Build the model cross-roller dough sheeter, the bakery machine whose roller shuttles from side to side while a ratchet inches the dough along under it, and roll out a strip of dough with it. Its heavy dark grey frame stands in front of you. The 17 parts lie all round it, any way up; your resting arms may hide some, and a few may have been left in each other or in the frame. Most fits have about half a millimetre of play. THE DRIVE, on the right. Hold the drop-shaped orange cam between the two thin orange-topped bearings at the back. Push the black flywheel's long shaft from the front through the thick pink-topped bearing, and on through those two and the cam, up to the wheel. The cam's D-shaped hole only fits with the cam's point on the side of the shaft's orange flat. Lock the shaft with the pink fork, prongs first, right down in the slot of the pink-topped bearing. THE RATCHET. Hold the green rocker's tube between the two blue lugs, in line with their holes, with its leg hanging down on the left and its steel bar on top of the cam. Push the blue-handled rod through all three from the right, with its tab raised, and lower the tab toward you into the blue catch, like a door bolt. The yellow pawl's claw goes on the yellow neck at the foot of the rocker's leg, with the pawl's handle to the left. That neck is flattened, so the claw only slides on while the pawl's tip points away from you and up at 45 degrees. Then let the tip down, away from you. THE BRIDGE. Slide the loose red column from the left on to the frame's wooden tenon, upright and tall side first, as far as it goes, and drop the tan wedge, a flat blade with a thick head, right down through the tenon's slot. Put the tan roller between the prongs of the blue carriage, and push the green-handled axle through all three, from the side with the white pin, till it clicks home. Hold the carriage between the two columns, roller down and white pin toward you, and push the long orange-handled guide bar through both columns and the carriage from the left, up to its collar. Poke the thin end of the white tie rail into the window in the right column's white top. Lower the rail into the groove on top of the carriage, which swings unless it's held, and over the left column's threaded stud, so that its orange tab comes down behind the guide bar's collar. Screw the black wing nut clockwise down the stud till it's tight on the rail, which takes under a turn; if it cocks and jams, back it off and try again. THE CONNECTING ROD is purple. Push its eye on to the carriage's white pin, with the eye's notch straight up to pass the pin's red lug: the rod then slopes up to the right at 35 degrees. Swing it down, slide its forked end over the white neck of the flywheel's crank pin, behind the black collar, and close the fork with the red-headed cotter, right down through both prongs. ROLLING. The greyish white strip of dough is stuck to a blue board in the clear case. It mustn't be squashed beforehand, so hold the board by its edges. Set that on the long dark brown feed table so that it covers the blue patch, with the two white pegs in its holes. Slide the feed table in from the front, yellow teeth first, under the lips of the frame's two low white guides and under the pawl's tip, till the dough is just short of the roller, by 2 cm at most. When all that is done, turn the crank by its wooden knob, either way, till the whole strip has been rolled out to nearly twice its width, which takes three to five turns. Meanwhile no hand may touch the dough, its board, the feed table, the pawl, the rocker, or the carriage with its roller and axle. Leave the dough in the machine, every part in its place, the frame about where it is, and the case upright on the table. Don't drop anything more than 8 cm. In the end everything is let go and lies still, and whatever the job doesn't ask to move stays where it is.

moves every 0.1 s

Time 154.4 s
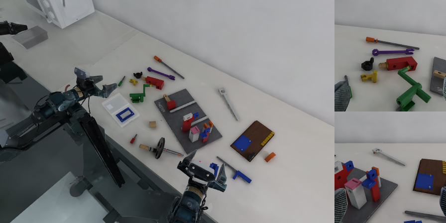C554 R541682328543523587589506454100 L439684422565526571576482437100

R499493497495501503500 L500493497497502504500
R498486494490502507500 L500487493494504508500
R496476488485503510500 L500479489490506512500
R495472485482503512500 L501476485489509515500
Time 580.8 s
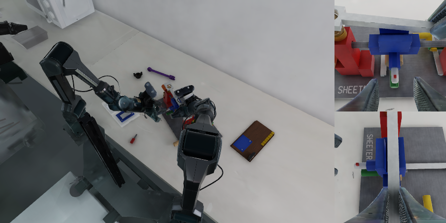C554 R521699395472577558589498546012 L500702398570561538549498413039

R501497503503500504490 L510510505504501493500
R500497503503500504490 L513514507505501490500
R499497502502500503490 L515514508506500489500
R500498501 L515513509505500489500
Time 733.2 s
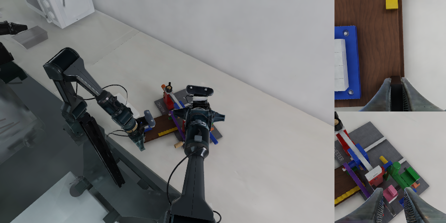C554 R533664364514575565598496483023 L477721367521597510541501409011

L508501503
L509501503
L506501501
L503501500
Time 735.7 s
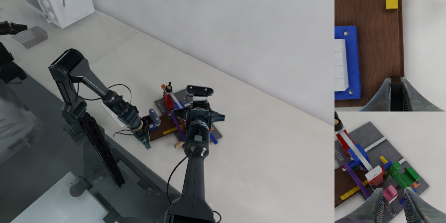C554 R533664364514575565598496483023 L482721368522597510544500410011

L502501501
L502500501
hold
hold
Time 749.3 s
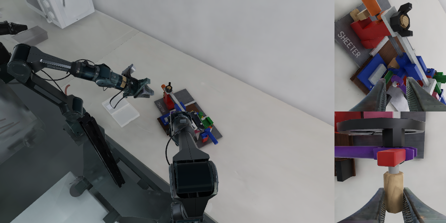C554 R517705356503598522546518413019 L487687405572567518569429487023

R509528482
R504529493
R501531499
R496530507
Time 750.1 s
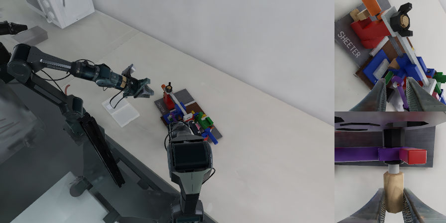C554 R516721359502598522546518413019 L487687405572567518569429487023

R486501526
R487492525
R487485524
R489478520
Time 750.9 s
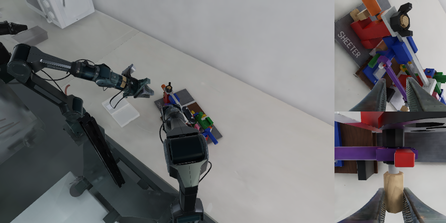C554 R510712369503598521547517413019 L487687405572567518569429487023

R506465489
R510472481
R513478476
R515488473
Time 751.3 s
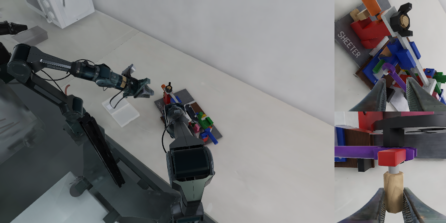C554 R513704364503597522547519413019 L487687405572567518569429487023

R516496470
R516506471
R515513472
R511522478
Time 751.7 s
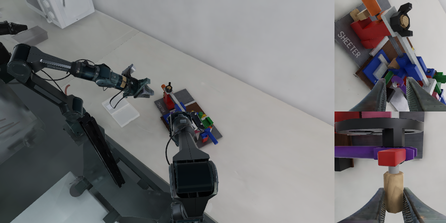C554 R518705355503598521546517413019 L487687405572567518569429487023

R509527483
R503528494
R501530499
R497530507
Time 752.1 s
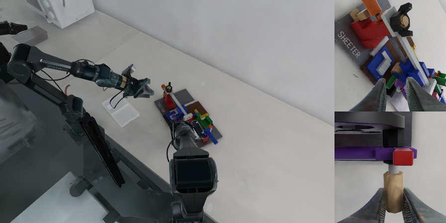C554 R519714353503598521547517413019 L487687405572567518569429487023

R493527513
R489521519
R488515522
R487507525
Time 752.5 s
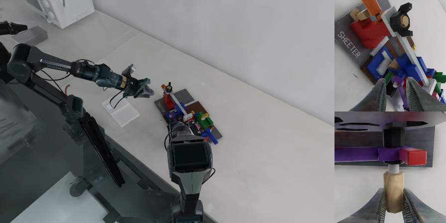C554 R516721359502598521546518413019 L487687405572567518569429487023

R486501527
R486492526
R487485524
R490478520
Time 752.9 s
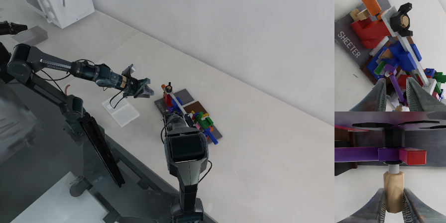C554 R512720366503598520546517413019 L487687405572567518569429487023

R491472517
R495468509
R498465503
R503464495
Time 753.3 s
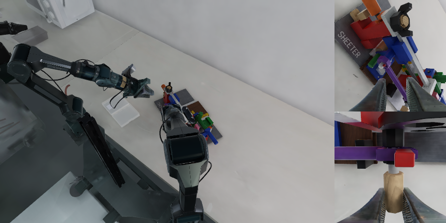C554 R510712369503598521547517413019 L487687405572567518569429487023

R506465489
R507475486
R507484487
R506490489
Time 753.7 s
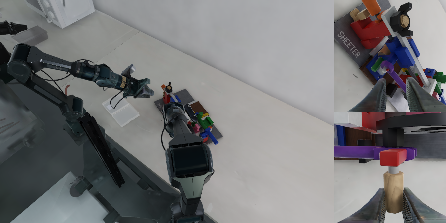C554 R512705366503598522547518413019 L487687405572567518569429487023

R506493489
R506493489
R507494488
R506495490
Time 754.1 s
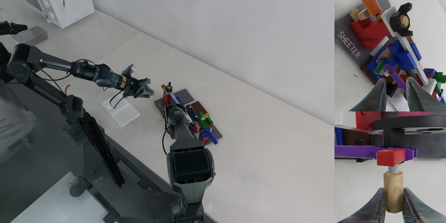C554 R513704364502597523547519414019 L487687405572567518569429487023

R505496492
R504497493
R503497494
R503497495
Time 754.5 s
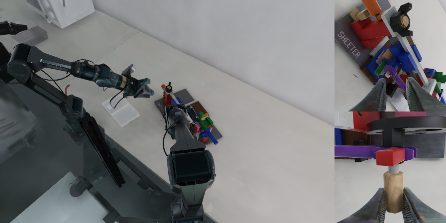C554 R513703364502597523547519414019 L487687405572567518569429487023

R503498495
R503498496
R501499497
R501499499
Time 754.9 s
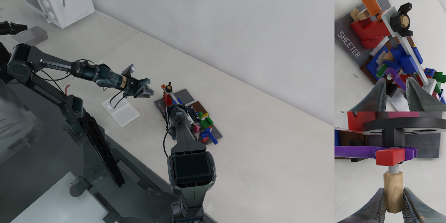C554 R514703362502598521546518413019 L487687405572567518569429487023

hold
hold
hold
hold
R504501492
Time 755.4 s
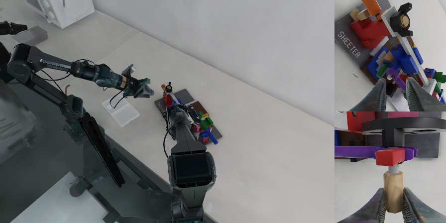C554 R514703362502598521546518413019 L487687405572567518569429487023

R509503483
R512509478
R512514478
R509520484
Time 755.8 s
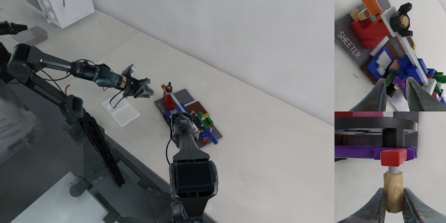C554 R518706354503598520547517413019 L487687405572567518569429487023

R506523490
R503528495
R501533498
R497534506
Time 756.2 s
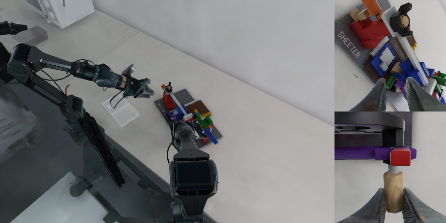C554 R519713353502598522546518413019 L487687405572567518569429487023

R493532513
R489525520
R486519524
R484510528
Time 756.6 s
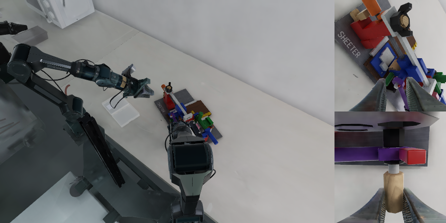C554 R516721357502598520546517413019 L487687405572567518569429487023

R483503531
R484494531
R484486530
R486477526
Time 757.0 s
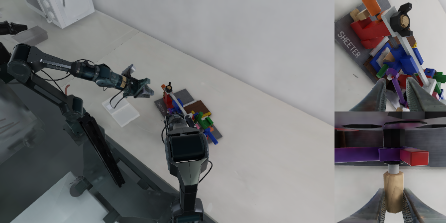C554 R513721364503598517546514413019 L487687405572567518569429487023

R487470524504500501490
R491463518505500501490
R496461507503500500490
R502466496
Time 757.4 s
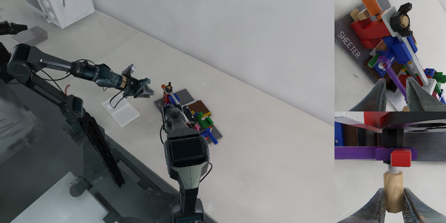C554 R510710369502598521546518413019 L487687405572567518569429487023

R505471489
R509478483
R512483478
R513492476
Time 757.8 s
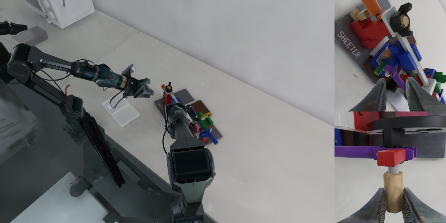C554 R513703363502598521546518413019 L487687405572567518569429487023

R514498475
R513507477
R512514479
R508520485
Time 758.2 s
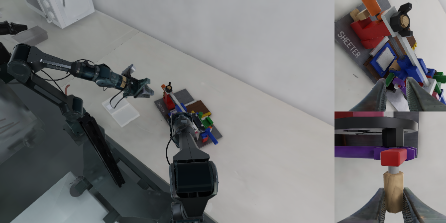C554 R518706354503598520547517413019 L487687405572567518569429487023

R506523489
R503527496
R501533498
R500526500
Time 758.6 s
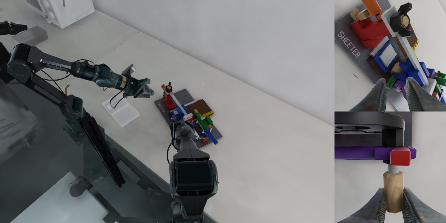C554 R519713352502598522546518413019 L487687405572567518569429487023

R497522506
R495519509
R494519511
R495514509
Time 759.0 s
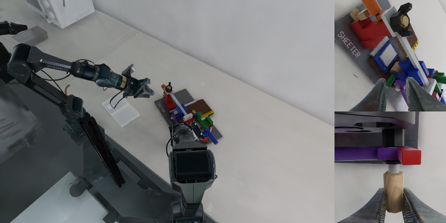C554 R518718354502598522546518413019 L487687405572567518569429487023

R494510509
R494507509
R494507510
R494506511
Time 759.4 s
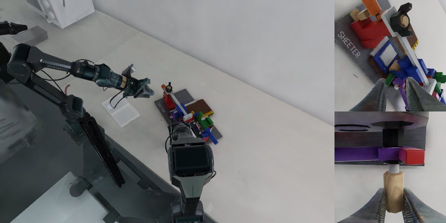C554 R517720356502598521546517413019 L487687405572567518569429487023

R493505512
R493505513
R494504511
R495503509
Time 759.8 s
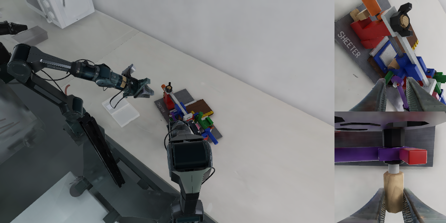C554 R516721358503598520546517413019 L487687405572567518569429487023

R496502507
R496502507
R496502507
R496502507
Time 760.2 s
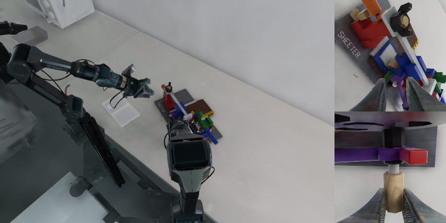C554 R516721358503598520546517413019 L487687405572567518569429487023

R497501506
R498501504
R499500502
hold
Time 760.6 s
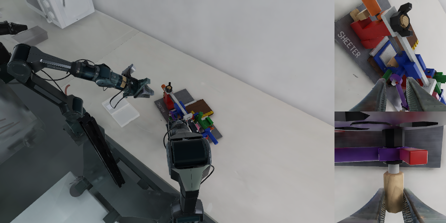C554 R515721359503598521546517413019 L487687405572567518569429487023

hold
hold
R495499509
R491499517
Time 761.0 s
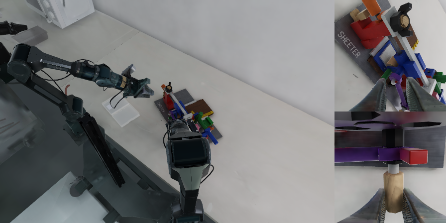C554 R515722361503598521546518413019 L487687405572567518569429487023

R489494522
R489489522
R491483517
R492478514
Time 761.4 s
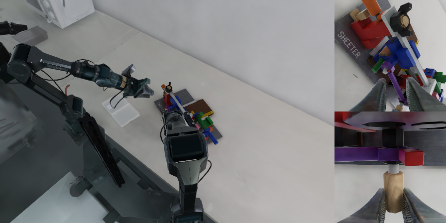C554 R511718367503598521546517413019 L487687405572567518569429487023

R495473509
R498470505
R501468498
R504466492
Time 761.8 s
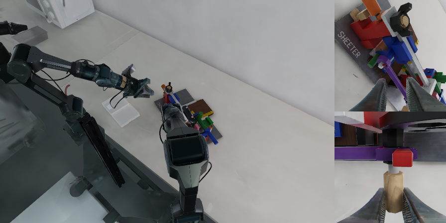C554 R510711369503598521546517413019 L487687405572567518569429487023

R507471485
R511475480
R513482475
R515489471
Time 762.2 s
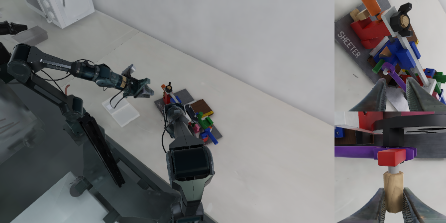C554 R512704364503597522546519413019 L487687405572567518569429487023

R516498470
R517505469
R516514471
R515521472497500499490
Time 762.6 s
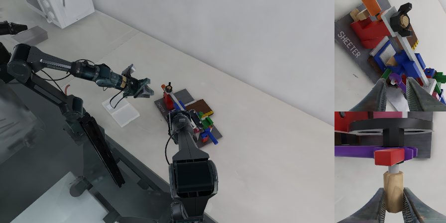C554 R516703358502597525546521414019 L487687405572567518569429487023

R512528476496500499490
R511535479495500499490
R506539488495499499490
R501538498
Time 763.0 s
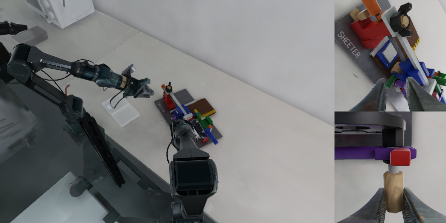C554 R519713353503598521546517413019 L487687405572567518569429487023

R499523502
R497516506
R496513507
R495513509
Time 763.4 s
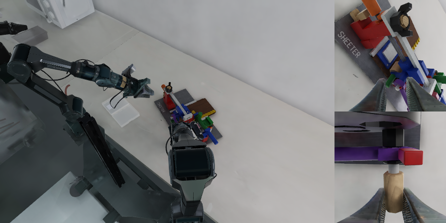C554 R518719355503598521547517413019 L487687405572567518569429487023

R497509505
R498506505
R498504504
R498503505
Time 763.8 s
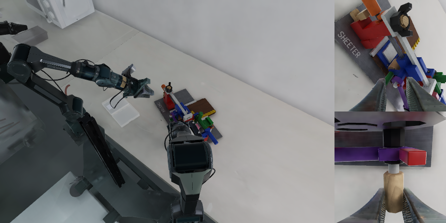C554 R516721358503598521546518413019 L487687405572567518569429487023

R497503505
R497503506
R497502506
R498502504
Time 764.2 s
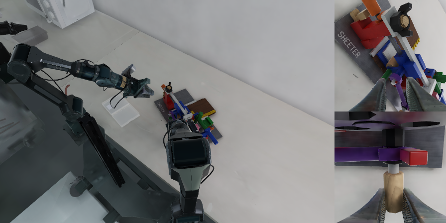C554 R515722360503598521546517413019 L487687405572567518569429487023

hold
hold
hold
R501501498
R501501499
R501501498
hold
R501501498
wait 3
R500500499500500500518
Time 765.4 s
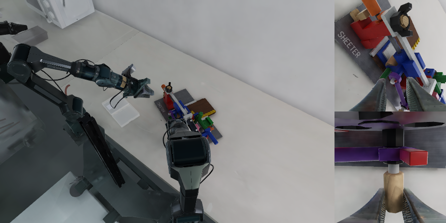C554 R515722360503598521546517413020 L487687405572567518569429487023

R500500499500500500518
R500500499500500500514
hold
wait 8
R500488498
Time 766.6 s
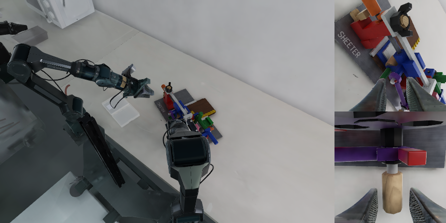C554 R515722360503598521546517413035 L487687405572567518569429487023

R499476495
R499465492
R499458493
R498451493
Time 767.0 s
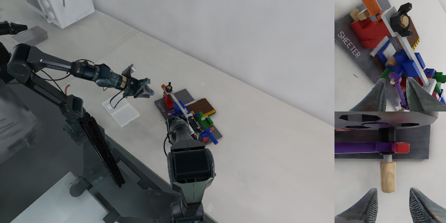C554 R515711357504598520546516413035 L487687405572567518569429487023

R497447492
R497462495
R497480498
R497493501
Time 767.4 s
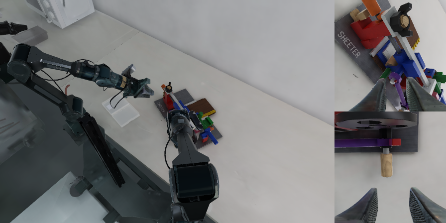C554 R516701354504598519546515413035 L487687405572567518569429487023

R497495503
R497495504
R497495504
R497496504
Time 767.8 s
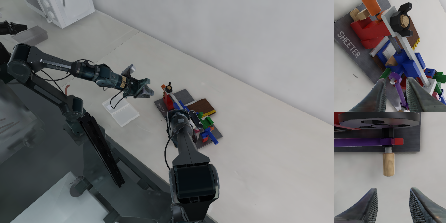C554 R515700355503598520546516413035 L487687405572567518569429487023

R498498502
hold
hold
hold
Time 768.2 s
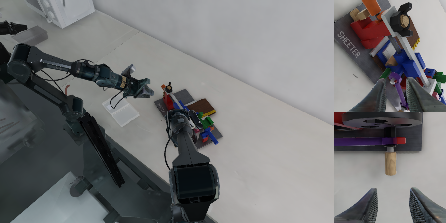C554 R515700355503598521546517413035 L487687405572567518569429487023

hold
hold
hold
hold
